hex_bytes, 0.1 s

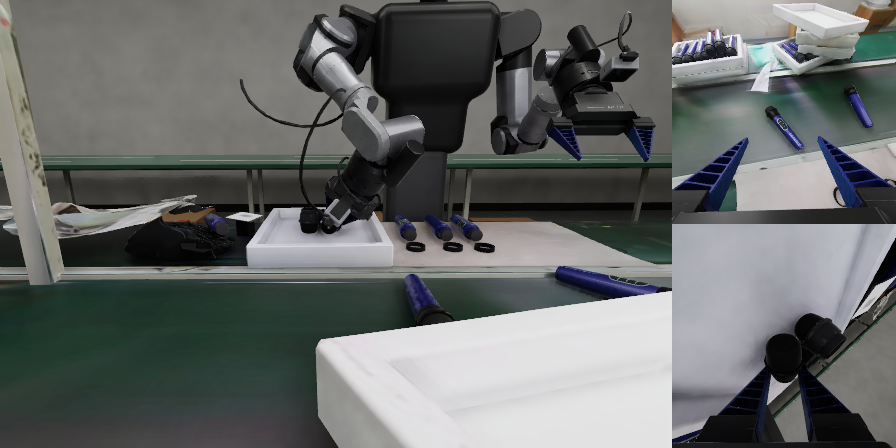R -3 211 843, -38 73 57, -79 -57 20, 38. L 476 43 620, -12 60 -79, -99 -1 15, 103. Camera 262, 0 26 97, 100 0 0

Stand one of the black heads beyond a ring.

7E78207CB8198127F6FFF800800800800800800000
